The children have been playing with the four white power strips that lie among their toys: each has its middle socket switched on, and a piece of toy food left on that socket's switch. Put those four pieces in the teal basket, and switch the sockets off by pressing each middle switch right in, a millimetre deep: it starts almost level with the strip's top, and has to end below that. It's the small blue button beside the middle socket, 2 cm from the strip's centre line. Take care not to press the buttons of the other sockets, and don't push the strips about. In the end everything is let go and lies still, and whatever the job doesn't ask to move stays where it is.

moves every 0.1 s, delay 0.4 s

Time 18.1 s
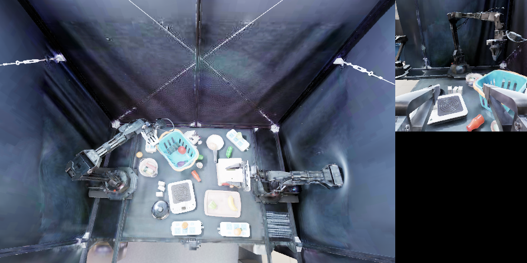C564 R542741303400501504496495400062 L440764357510599500431507572000

L483518516489456500500
L483520514488457501500
L483522512487457501500
L484524510486457501500
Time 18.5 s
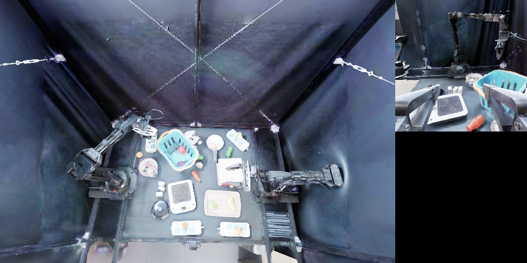C564 R542741303400501504496495400062 L435767368514599496402514516000

L485526509485457502500
L486526508485457502500
L487528507485457502500
L487530506485457502500
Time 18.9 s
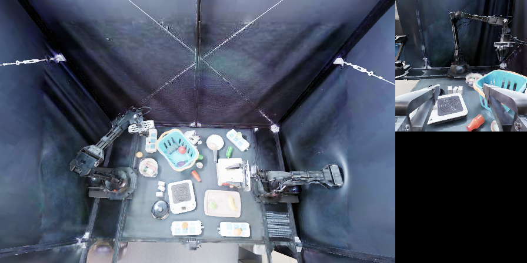C564 R542741303400501504496495400062 L432771375517598493406513467000

L487532505484457503500
L488535503483457503500
L490540501483458504500
L491546500482458504500
